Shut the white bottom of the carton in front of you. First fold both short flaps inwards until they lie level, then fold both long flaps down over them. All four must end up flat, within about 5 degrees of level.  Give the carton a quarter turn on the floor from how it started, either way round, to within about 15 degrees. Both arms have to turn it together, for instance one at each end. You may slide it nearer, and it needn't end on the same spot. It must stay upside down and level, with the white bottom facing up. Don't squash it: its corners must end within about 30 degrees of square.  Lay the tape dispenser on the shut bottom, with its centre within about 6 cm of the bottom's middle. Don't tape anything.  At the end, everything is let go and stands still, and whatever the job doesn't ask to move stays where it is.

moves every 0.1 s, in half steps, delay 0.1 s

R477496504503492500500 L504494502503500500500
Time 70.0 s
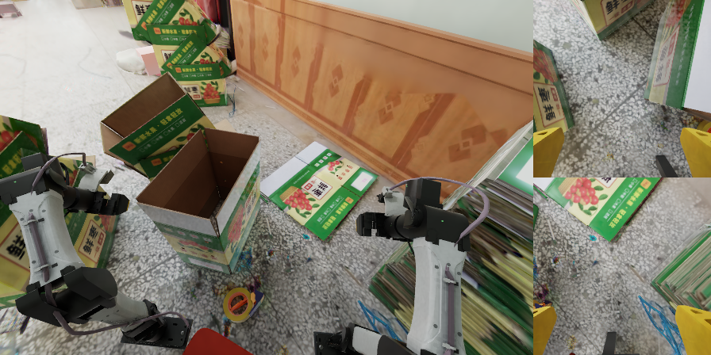C548 R582641328505589545599499490094 L375643350506587550600498491094

R452492508506482501500 L511486504507502499500
R427486512507474499494 L515478506512502498492
R417478512513470500494 L522470508513504497492
R425474510514474498500 L525464508516504497495
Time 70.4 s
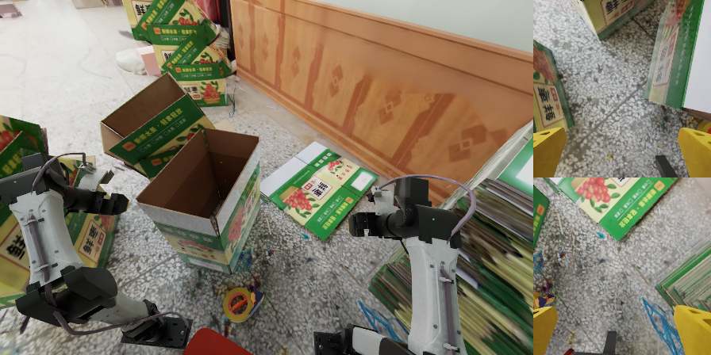C548 R574642330500589545600499501091 L376643350506586550600498491089

R425472507516476500500 L529458510519504497494
R421472508516476500500 L529450510522504498494
R420472510514476501500 L530446511524506498500
R420470510515476503492 L530444511524506498494
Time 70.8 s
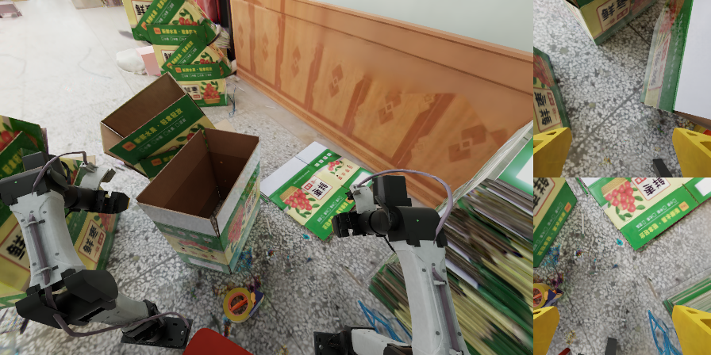C548 R561640331492587548598498520089 L378641351508585553599497490081

R418468511517476502492 L531444513524506498494
R419466513517478502500 L531442513524506498500
R418466511515478503495 L530444511524506498494
R418464514517478504495 L530446511524506498494
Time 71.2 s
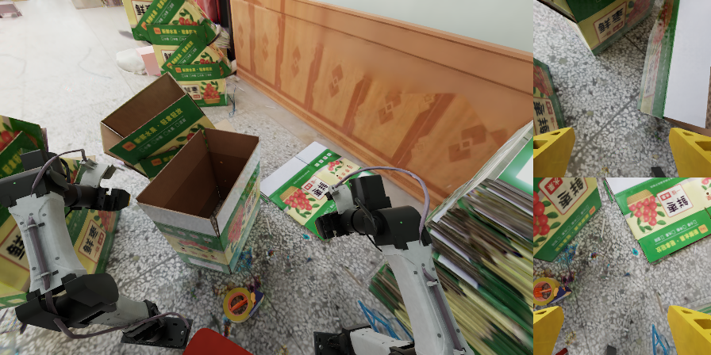C548 R547639332484585550593496536081 L381637352510581558599496488074

R413462515518478506500 L532448510523506496500
R412462511518478506500 L532452510523506496494
R413464508516478507500 L530454508522506495494
R411464506516478507500 L532458507520506496500
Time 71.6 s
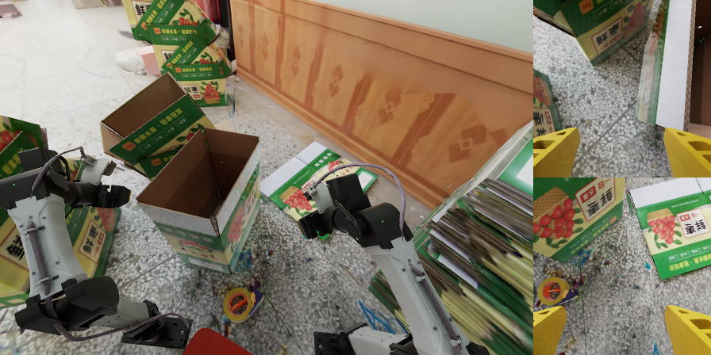C548 R533637332475582551586495551078 L384633354512577563599496486066

R440466506514486507500 L528466505515506496500
R439466504515486508492 L528470505515506496494
R429462505516484510492 L528470505515506496494
R410462502516478510500 L531468506516506494500
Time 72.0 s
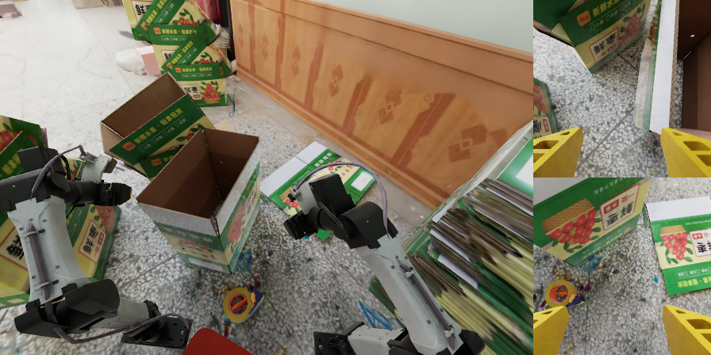C548 R522636333468579552580493560072 L386630355514573567599496484061

R436468504512484508500 L527474501513506494500
R436468504512484508495 L527478501512506493494
R426462502515480508495 L528478505512508493494
R408460499516474510500 L531478506513508494500
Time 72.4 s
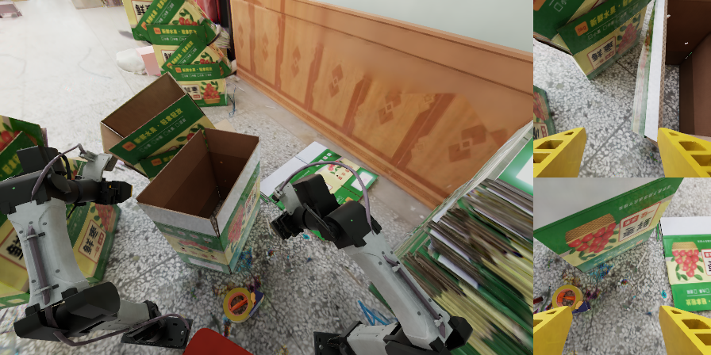C548 R511636333461577550573493568067 L389628356515570569598495483056

R432466499514482507500 L527480504512506495500
R433468498514482507500 L527482501510506494500
R424464496516480510500 L527484504510506494500
R408464493517474512500 L528486505512508493500
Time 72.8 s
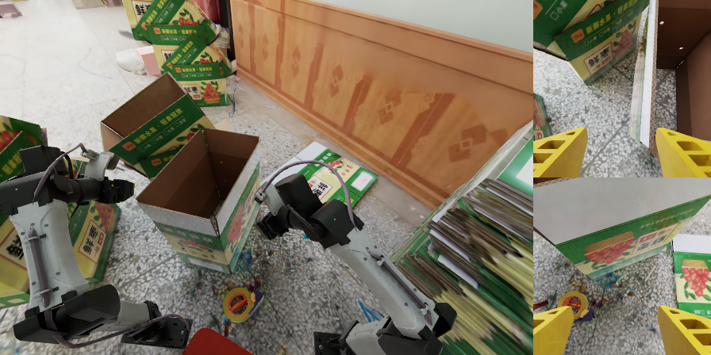C548 R500635332454574549565491575066 L391627357518568571598495481055

R434470493512480508500 L524486504510508494500
R433472491512480508500 L525490502508508494500
R422466487513478513500 L528492505509508495500
R405464483514474514500 L528494505510508494500
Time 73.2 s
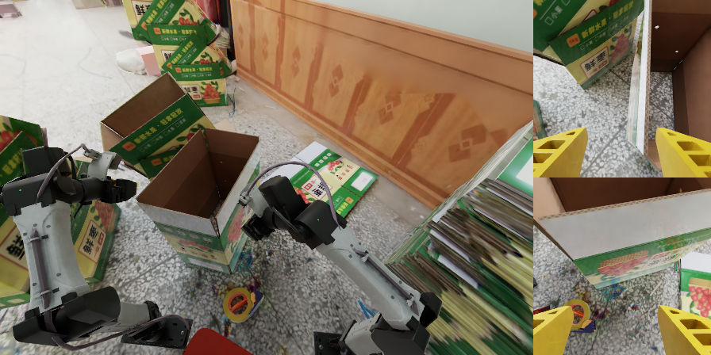C548 R489635332448571547557488581066 L393627358520566572597494479054

R429470484510480512500 L523492502508506494500
R429472484510480512500 L523492502508508494500
R422468482512478514500 L525494505509508495500
R406470477513472513500 L528496505509510492500
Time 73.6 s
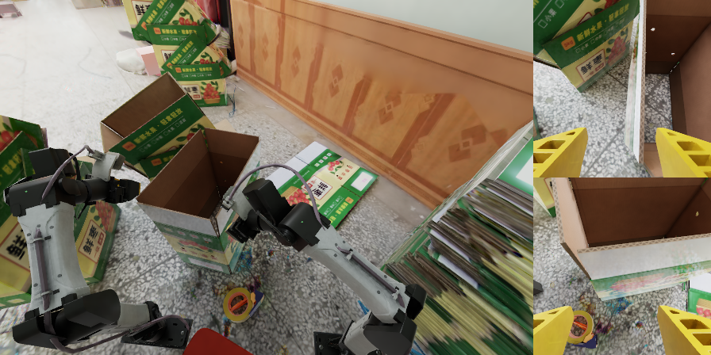C548 R478635330441567544549487586066 L395628359522564573597493477054

R427474481509478511500 L525494502508508494500
R431472482510478512500 L523492502508508494500
R431464482512480514500 L524492504509508495500
R427462481512478514500 L524492504509508495500
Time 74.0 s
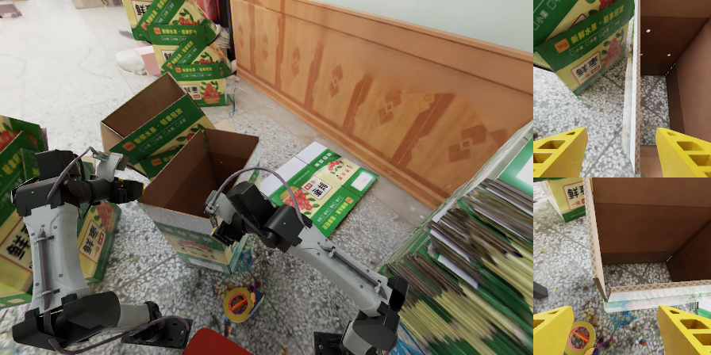C548 R467636328435564540541485590066 L396630360525563573596491474054

R434470480509480511500 L524492501509508495500
R452472486508484509500 L520490499506506495500
R457470486507486512500 L520490499506506495500
R460466486507486512500 L517488499507506496500
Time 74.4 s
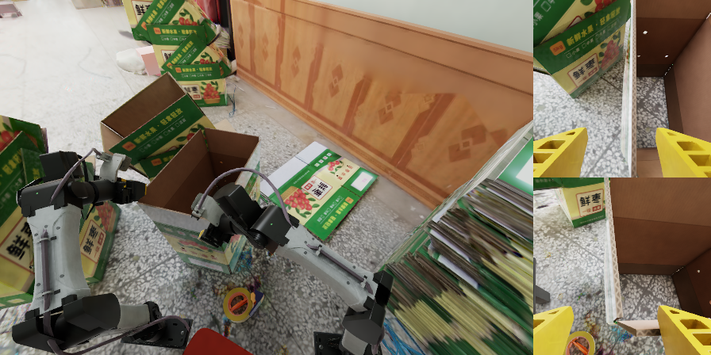C548 R460636327431562537534483593066 L398631361527562574596491473054

R462466485506488510500 L517490499507506496500
R463468487506488510500 L517488499507506496500
R466470487506488510500 L517486499507506496500
R467470488506490510500 L517486499507506496500
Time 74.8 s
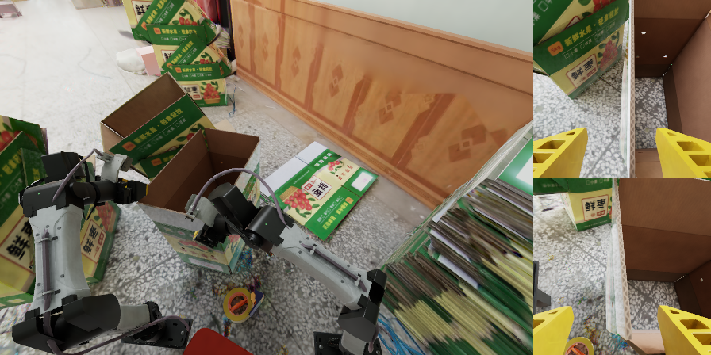C548 R456635326429561535531482593066 L398631361528562574596490472054

R467470486506490510500 L517488499507506496500
R470468486505490509500 L517488499507504496500
R475468489505492509500 L516488497507504496500
R481470490503494510500 L515486496505504496500
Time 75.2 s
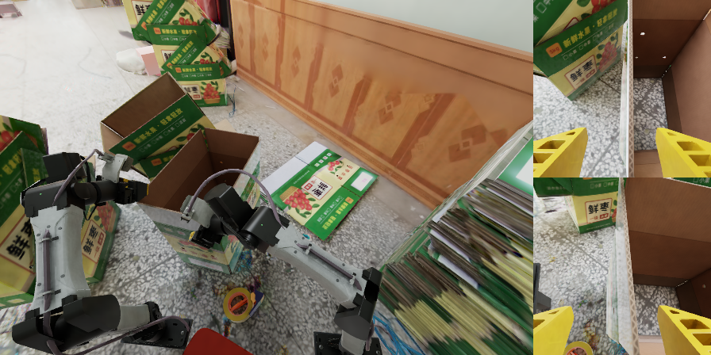C548 R453635326427560534528481594066 L399631362528561574595490471054

R485472489502494509500 L513486497505504496500
R485474489502494509500 L513486497506504498500
R485474489504494507500 L512486498506504498500
R487474490504494507500 L509488498
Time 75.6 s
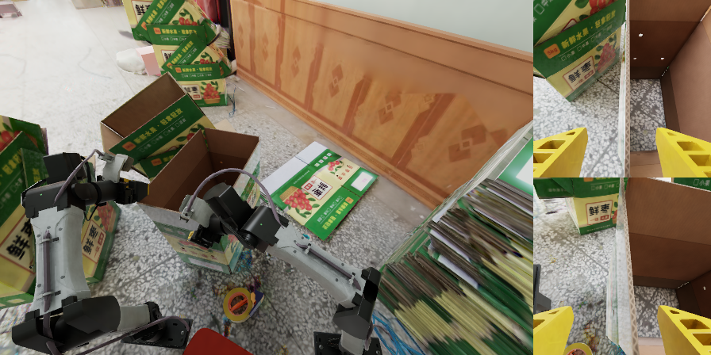C548 R453635326427559534528481594066 L400631362530560574595490471054

R488476492502496506500 L504494499
R493484495
R496494498
hold
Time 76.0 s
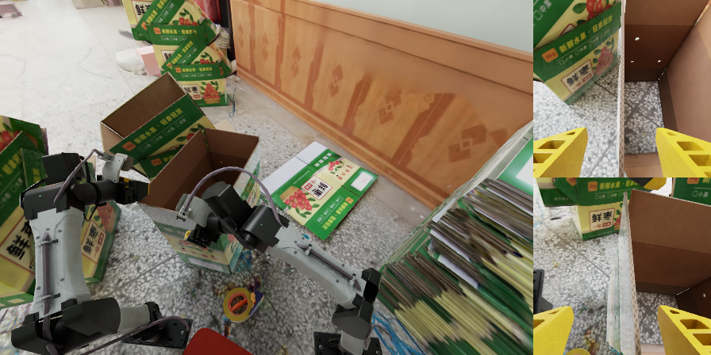C548 R451632325424556533527481594066 L401630361531559575595489469054

hold
hold
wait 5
R494508502499500496500 L502514506496500501491
R485516507498498491500 L506526513491500502491
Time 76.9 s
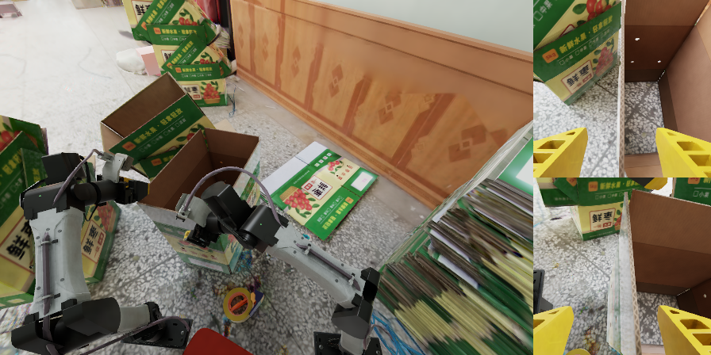C548 R451632325424557533526481595066 L401630361531558575595490469052

R476524512497498490495 L507542518488500505486
R473532515498498488495 L504554523485498504489
R476530512499500493494 L498558523485496504491
R481526511 L495554522487494503500
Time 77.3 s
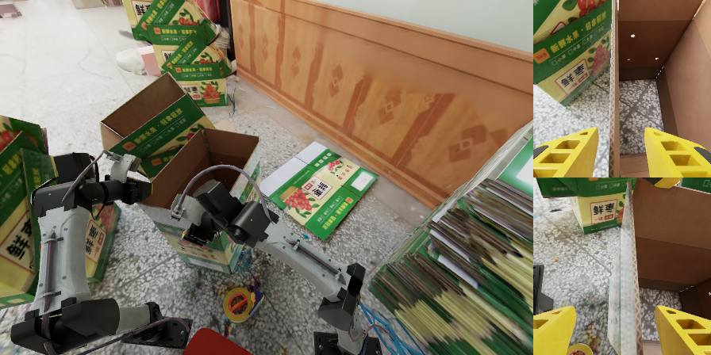C548 R447636326427562530524482595061 L404633363533560573594490466035

R489518509 L493546516490494503500
R491514510502500499500 L493538514491494502500
R496516508 L492530509491494502500
R498516507 L491522508493494504500
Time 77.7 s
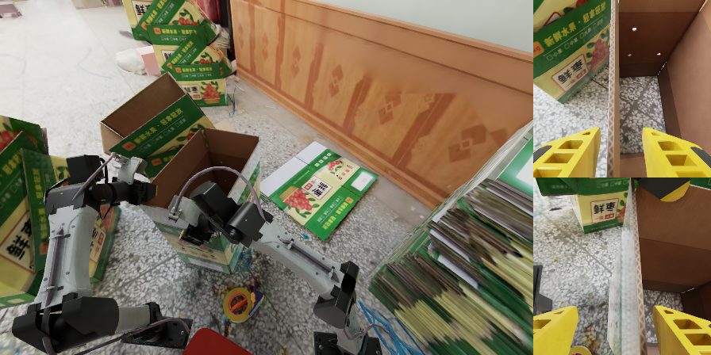C548 R445638327427562530524481595058 L405638365532562572594490467033

R499508506502502499460 L490516506494496502467
R501504504502502499460 L490516506494496502467
R501504504502502499463 L491516505494496502490
R501504504502502499481 L495516504494498499495
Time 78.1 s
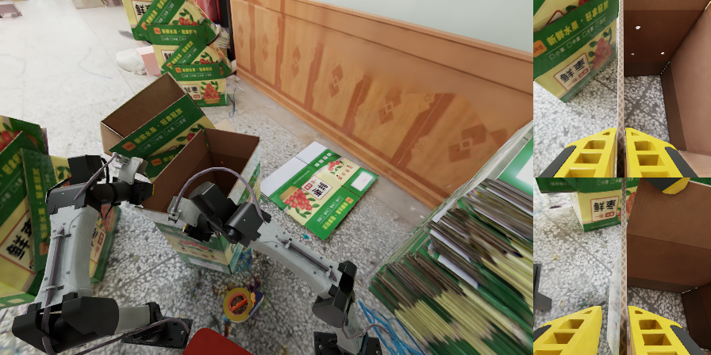C548 R445639327428563530523481595012 L404639366530563572594491468005

R501504504 L495516504494498499500
R503506503 L495516504494498499500
R501504502 L495514504494498499496
R503500500499502498497 L498510504494500499496
R504496499499504498497 L502506506494502499496
R506492498498508501497 L510500509494506499496
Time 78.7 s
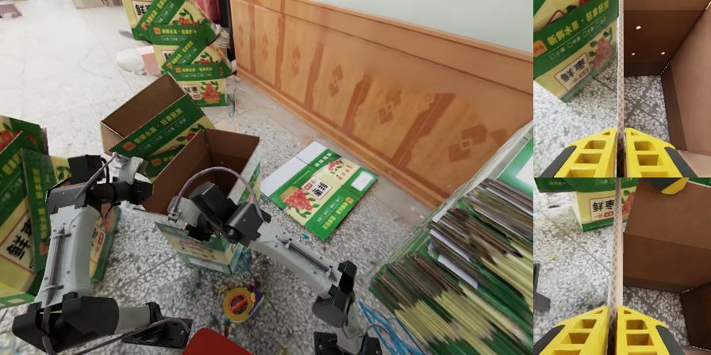C548 R445639328428562531524481595005 L404639366530563572594491469005

R509488495497512500497 L519496510494512499496
R514486491494518502497 L531492513497518500496
R519482492493524504497 L544490515500524500496
R526482494487530506497 L558490519501532502496
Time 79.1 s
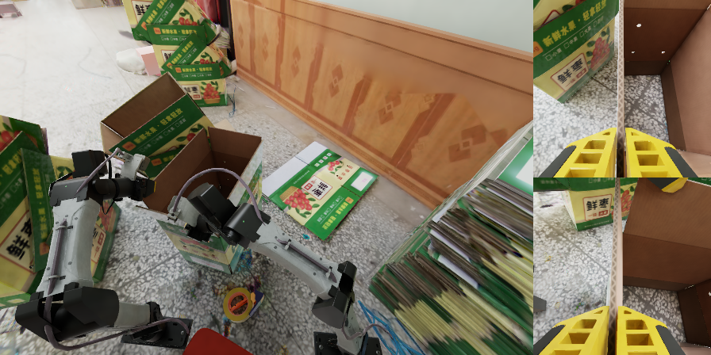C548 R445639328430563535529480594005 L405639369532564569594490466005

R533482496482534507497 L568490522503538500496
R537482498478536511497 L575490521502542499496
R538482499475538513497 L576492520503544497496
R536482499474540516497 L577492517503548497496
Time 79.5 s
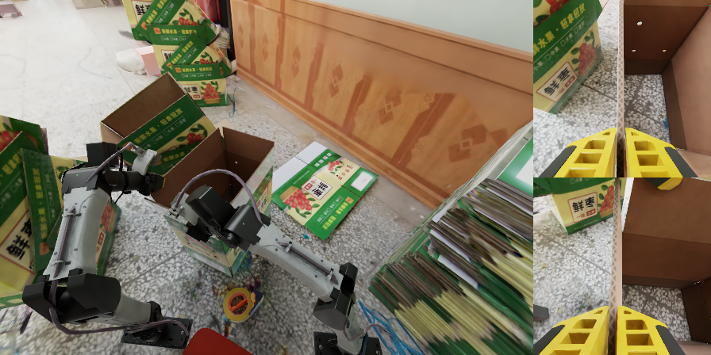C548 R447638329435563542543486589005 L413639374540566564588491454005

R534482497473542517497 L575492515505550496496
R529484494474544519497 L574490514505552496496
R526484491477544519497 L574490511506552495496
R525486490481544518497 L574492511506552495496
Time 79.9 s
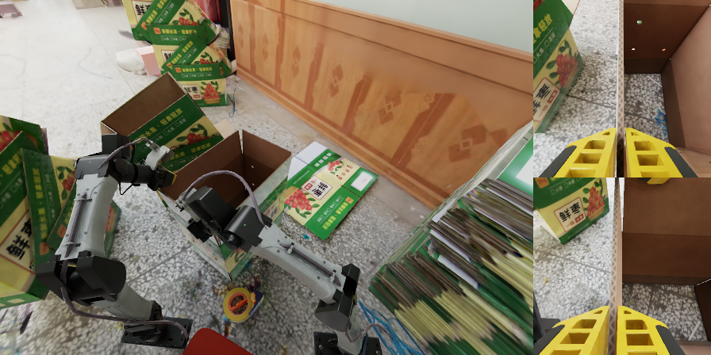C548 R449638330439564547560498580005 L421639378552566554578490438005

R525486490483544517497 L576492510506552495496
R524488491486540514497 L572492508506548495496
R521488491489536512497 L565494506509544495496
R518492493492526509497 L551498502509534495496
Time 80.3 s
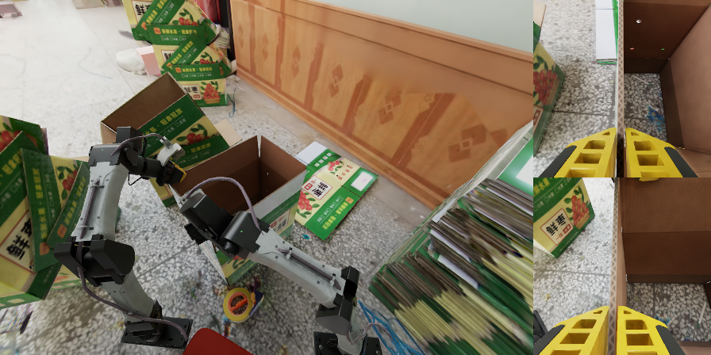C548 R450637329446564555575506566005 L430639380562567542564488424005

R515494493495518507497 L538500499509526495496
R512496495497512505497 L529504497506520495496
R512498495497510505497 L523506499503516495496
R512498495497508503497 L520506499503514495496
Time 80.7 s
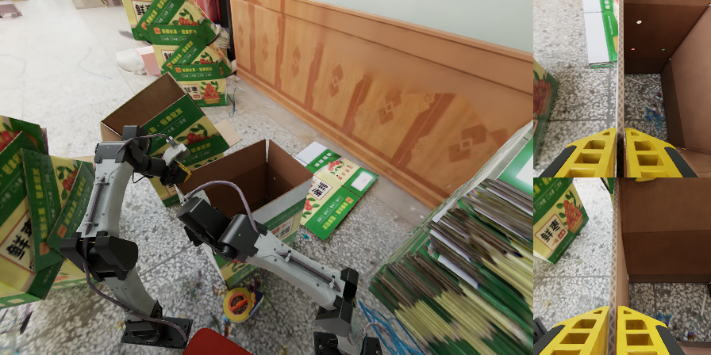C548 R450637329449564558579508561005 L433639380565566538559489420005

R512498495497506503497 L520506499503514495496
R510498497497506503523 L520506499503514495522
R510498497497506503523 L520506499502514496522
R512498495497506503516 L517504499502512496515
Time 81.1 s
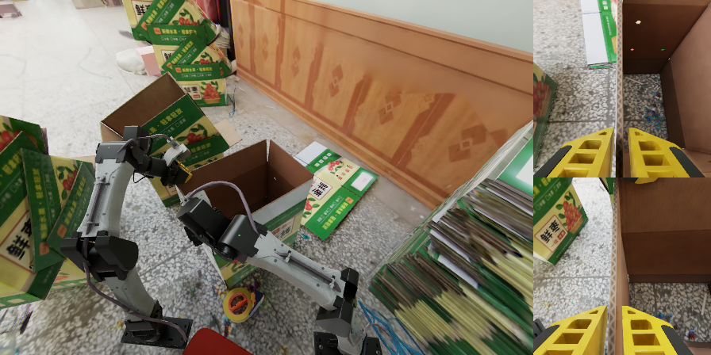C548 R450638329449564558579509560018 L435640380566566537556489418017

R510494497 L506496498503506497500
R510488497 L499496498
R509486498 L497496500
R510476494504500505500 L492482496503498495500
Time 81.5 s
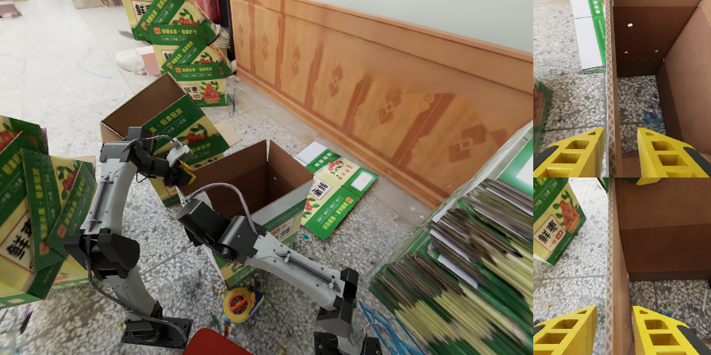C548 R451638329450564558581510558026 L437640380569564534552489415025

R514468491507500505500 L488464495507496489500
R517456489511500507500 L485444492512494483500
R517446489513500510500 L478424490515490480500
R528446500512500508500 L482414481514482483510
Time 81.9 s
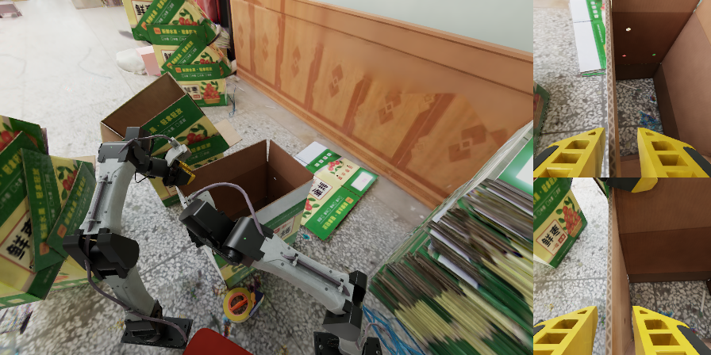C548 R453634327449561560581511558026 L436639380571561534552487416025

R539450512511500504500 L491406474515474487510
R552464532508500501510 L499408462510464494517
R562476550506498498510 L503424453502456499513
R551490549503498495506 L499450467496460501507
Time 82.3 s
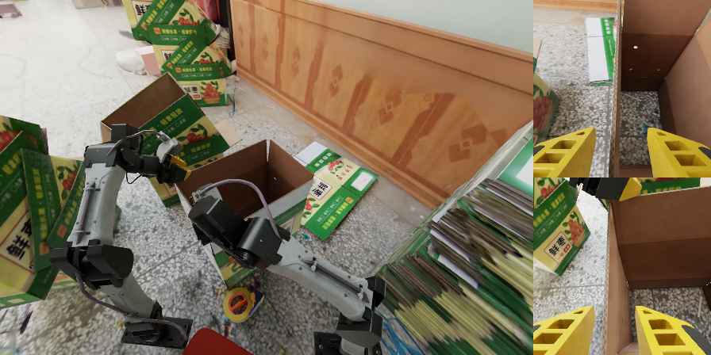C548 R459626327447556563581512558033 L434629378570555546560489421044

R548492548502494496508 L498466473490458503513
R550496547501492494508 L495474478490454506513
R547498544498492494500 L492474481492458506506
R551494546498492494508 L490466475496454508513
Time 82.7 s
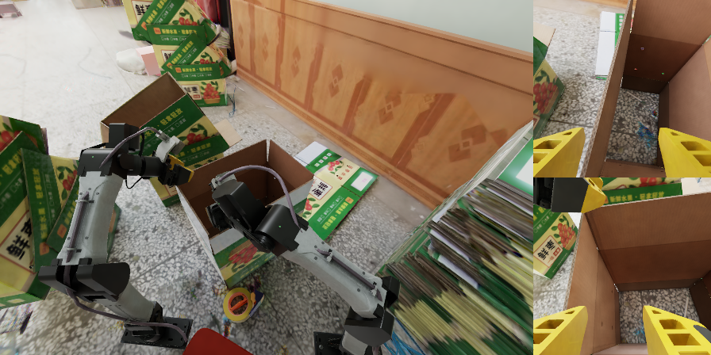C548 R469624335449557565582511556043 L436626374561559553572486432059

R554492546499490496508 L488462473499450508513
R547488541502490499500 L490464475501454507506
R555484540502490499500 L484468474501450504500
R559490539500488497500 L480474473501446504500
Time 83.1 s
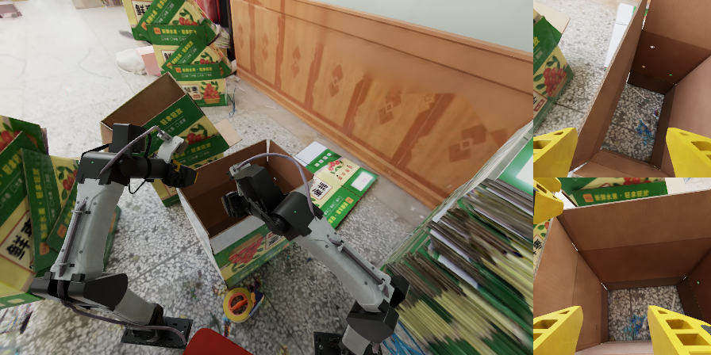C548 R479623343451559564583510554051 L438623370549564559583487445071

R549498537499488496500 L480476475501452502500
R550502539502488496500 L478474474504450502500
R555502538500488497500 L477476472506446501500
R552500535500490497500 L478478474506450501500
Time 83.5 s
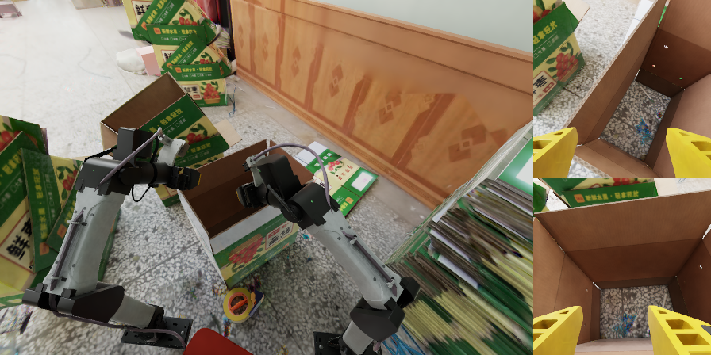C548 R489623349451560563583510555051 L439624366536567565591488461071

R555500538500490497493 L473476473507446499500
R556502536500488497493 L471476472507444499500
R551500536502488499500 L473478473507448499500
R554502536503488497500 L469480472510446499500
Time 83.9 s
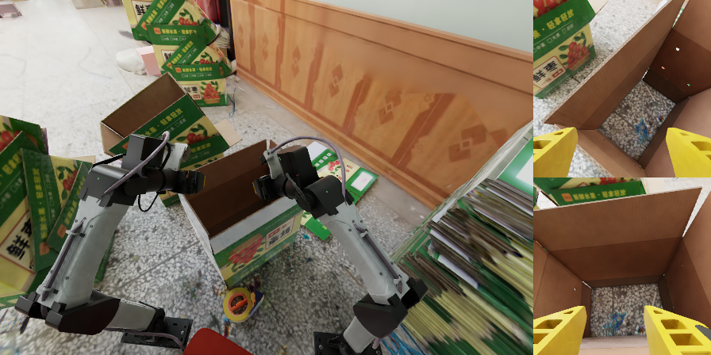C548 R499623356452561563584510554045 L440624362524568569597489477071

R558502535502488496500 L466482469510444499500
R552504532500488497500 L466482471510448499500
R555504535502488499500 L461482472514446498500
R555502538504488502500 L462486470517442499500
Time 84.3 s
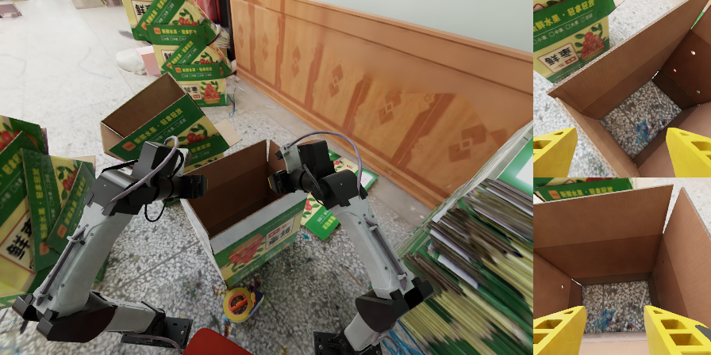C548 R510624361453562562584510554045 L440625358510569571599491495071

R551504536503490500500 L462486470517448499500
R552510537503488500500 L459486472519444497500
R555514540503488500500 L457488471522442498500
R552518540502488499500 L460486474522448498500
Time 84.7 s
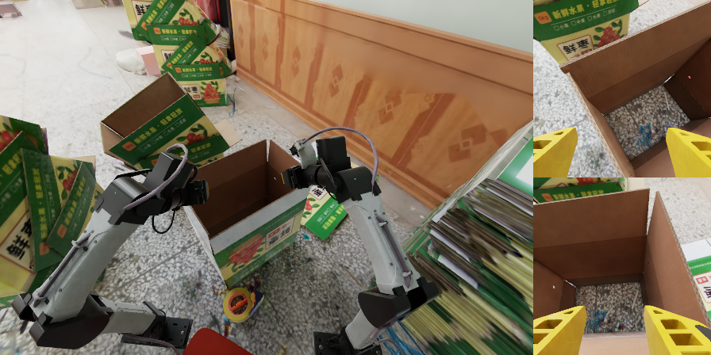C548 R520624366452561563584510554045 L440628353495569572599493513071

R546522540502488499500 L460482476523450496500
R538524539499488498500 L459480479523454496500
R536522537500490500500 L465480480523458496500
R529518535500490500500 L467480486523462496500
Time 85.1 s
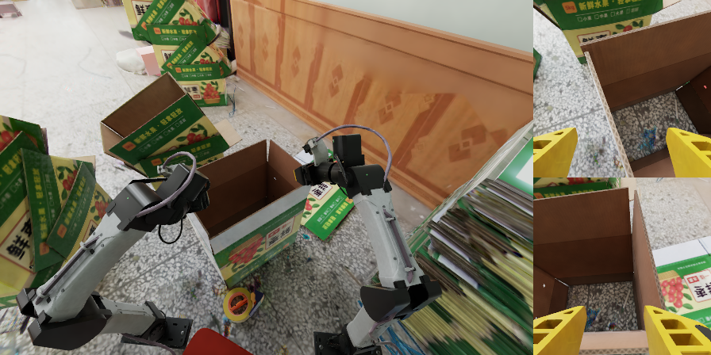C548 R529625370452561563584509554045 L438630348482567572595494530071

R519508529503490500500 L470478492522468498500
R516506526503490500500 L472480495520472499500
R516504526503490500500 L476482496517476499500
R519504526503492500500 L479484497516478500500
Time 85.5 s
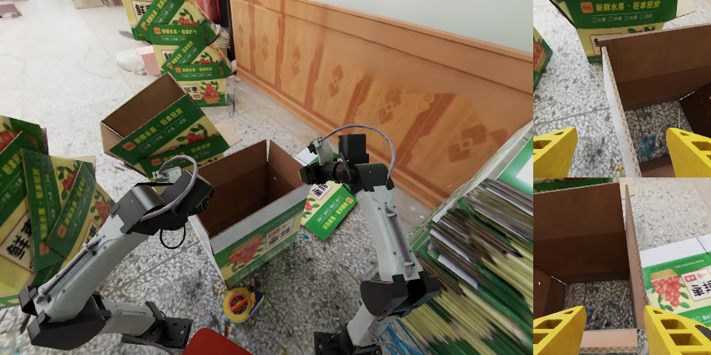C548 R533627372452561563583509555045 L436630346474564572592492539071

R517506527503492500500 L481486495516478500500
R516508526501492502500 L482484497516480500500
R517506527501492502500 L482482497516480500500
R513506525503494503500 L480482498516482500500
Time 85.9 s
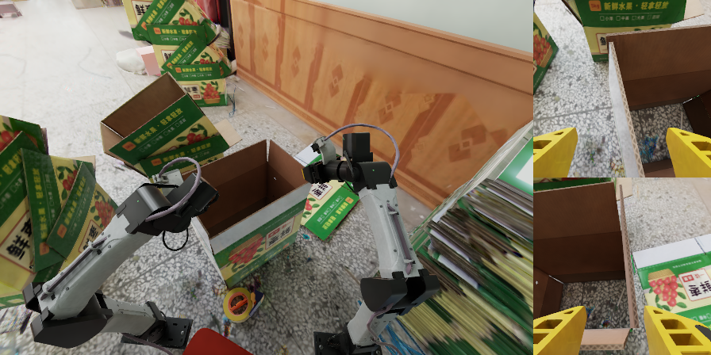C548 R536627373452561562583509555045 L436632344470564571589493544071

R508504522504494502500 L483478501517486499500
R505504519504492502500 L483476501517488499500
R504506517501492502500 L483476501516490500500
R505506519501494502500 L483476501514490501500
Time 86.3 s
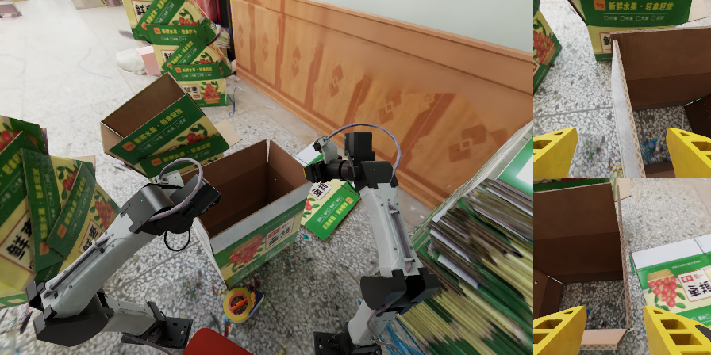C548 R537627374451561563583509555045 L436632344468564570588492547071

R503506519501494502500 L483476501514490501500
R503506516 L486478502513492503500
R501500510 L488482502510496499500
R501494504 L492486499507498499500
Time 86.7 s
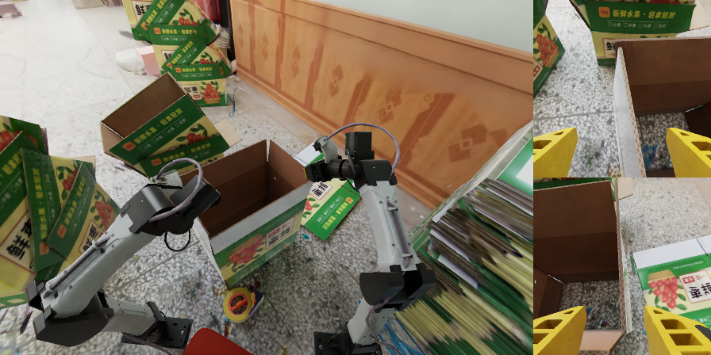C548 R537628376450561561582510557045 L435630344465560572586491550071

R500494500 L493490498
L497494500
hold
hold
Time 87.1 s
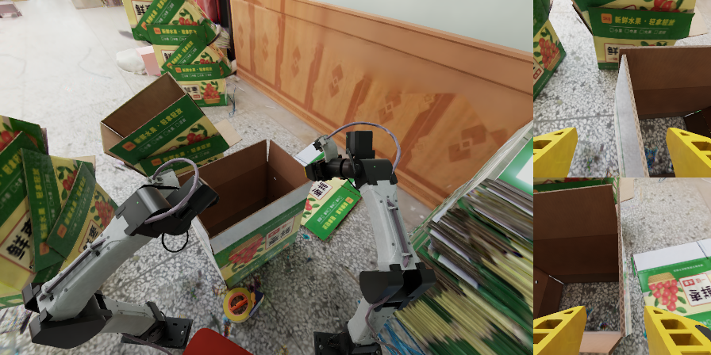C548 R537628376449560561581510558045 L434629344465558573586489550071

hold
hold
R493512514499500498495 L493514511494494499500
R485520526497496497495 L485526520492488499500
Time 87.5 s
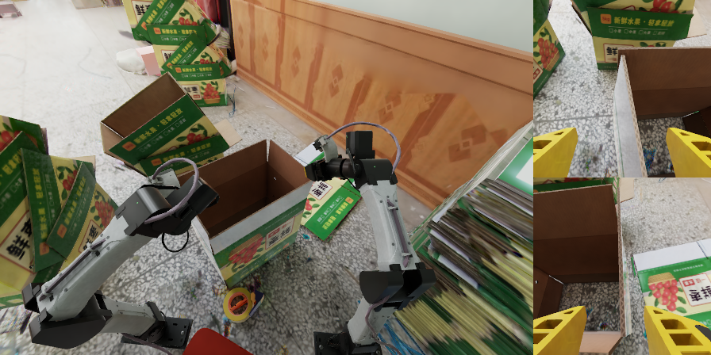C548 R537628376449560561581510558044 L434629344465558573586489550071

R475534539496494495492 L480542532489482499489
R469544544493492495494 L481558539484480500489
R466542534493494495493 L485564536483484498491
R465538524496494495500 L489562530486488499500
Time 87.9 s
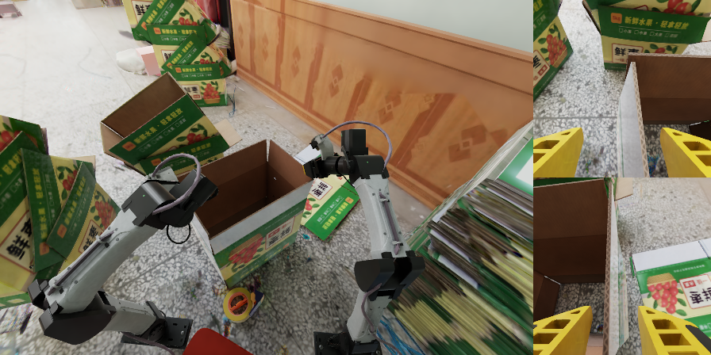C548 R536633383449562559580510559034 L430633349458560568581490558061

R472526513 L493550519487494497500
R478518511 L496542514489498499500
R483522504 L499532508492500499500
R484524500 L501524504492500499500
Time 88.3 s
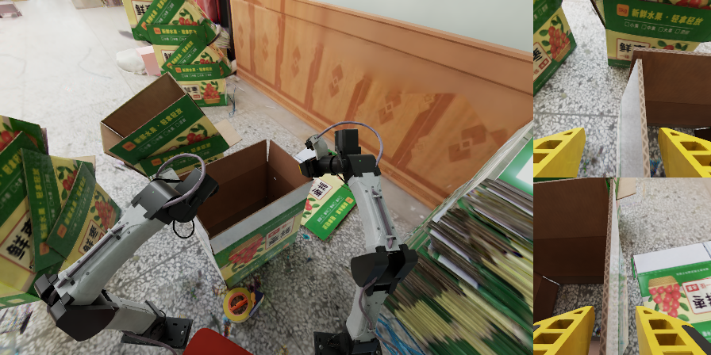C548 R533635385448561559579509560031 L428638352456562565578491562058

R486526499495498497469 L498518501493500501460
R486526499495498497469 L498514501493500501460
R486526499495498497490 L498516501493500501463
R487526497495498497500 L498514501493500501481
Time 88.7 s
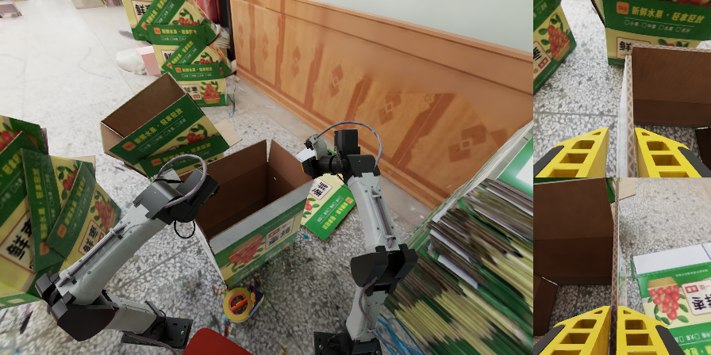C548 R533635386448561559579509560005 L428639352456562565578491562012

R487526497495498497500 L501514502493500501500
R489524496493498498500 L501514502494500499500
R490526498493500498497 L503514500
R494520490493502498497 L503508503494504499496
